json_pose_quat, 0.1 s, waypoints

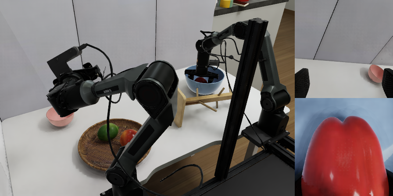R 395 -302 44, -2 -1 -100, -77 -64 2, 72. L 310 312 327, 89 -41 -21, -30 -86 42, 78. Camera -439 485 733, 72 -41 -56, -50 -87 0
{"right": {"position": [0.395, -0.302, 0.044], "rotation": [0.007, 0.907, -0.422, -0.005], "gripper": 0.072}, "left": {"position": [0.310, 0.312, 0.327], "rotation": [0.268, 0.777, 0.002, 0.570], "gripper": 0.078}}

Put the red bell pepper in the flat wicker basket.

{"right": {"position": [0.397, -0.301, 0.048], "rotation": [0.003, 0.907, -0.420, -0.005], "gripper": 0.032}, "left": {"position": [0.310, 0.312, 0.328], "rotation": [0.270, 0.776, 0.003, 0.570]}}
